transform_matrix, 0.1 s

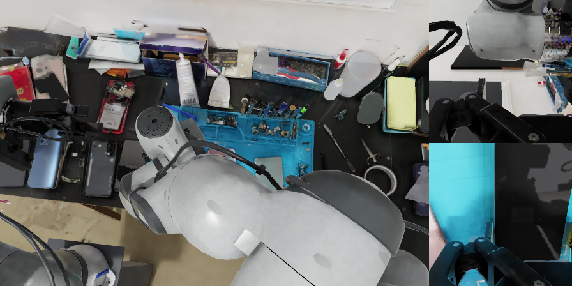R 299 107 5, -1 0 -100, 12 99 0, 79. L 319 245 265, 9 -100 0, 0 0 -100, 87. Camera 81 -28 961, 30 3 -95, 11 -99 0
right matrix: -0.993 0.121 -0.006 0.299 0.121 0.993 0.002 0.107 0.006 0.001 -1.000 0.005; gripper: 0.079
left matrix: -0.996 -0.005 0.092 0.319 -0.092 0.001 -0.996 0.245 0.005 -1.000 -0.001 0.265; gripper: 0.087

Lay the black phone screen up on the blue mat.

right matrix: -0.993 0.120 -0.006 0.298 0.120 0.993 0.000 0.104 0.006 0.000 -1.000 0.022; gripper: 0.087
left matrix: -0.996 -0.005 0.092 0.320 -0.092 0.000 -0.996 0.246 0.005 -1.000 -0.001 0.265; gripper: 0.088
